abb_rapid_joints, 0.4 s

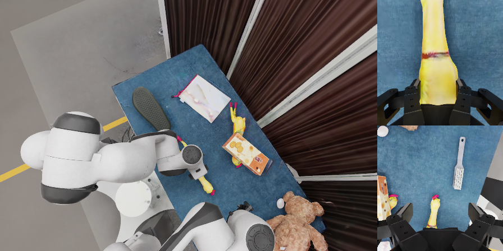R joints 9 -27 -9 -145 -4 118 33, 399 -249 295, 1 0 -100, -96 -27 -1, 85. L joints -69 16 33 -147 -24 159 28, 378 15 38, 1 0 -100, -100 -4 -1, 46. Camera 308 -60 1162, 13 21 -97, 88 -47 1
T_ROB_R: MoveAbsJ [9.3,-27.0,-8.7,-144.7,-4.3,118.3,32.7], vmax, fine, tool0;
T_ROB_R: g_MoveTo 84.9;
T_ROB_L: MoveAbsJ [-69.3,15.9,33.0,-147.1,-23.7,159.4,27.8], vmax, fine, tool0;
T_ROB_L: g_MoveTo 45.9;

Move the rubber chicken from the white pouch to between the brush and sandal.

T_ROB_R: g_MoveTo 84.7;
T_ROB_L: MoveAbsJ [-69.8,15.2,33.7,-147.2,-22.7,158.9,27.1], vmax, fine, tool0;
T_ROB_L: g_MoveTo 84.7;
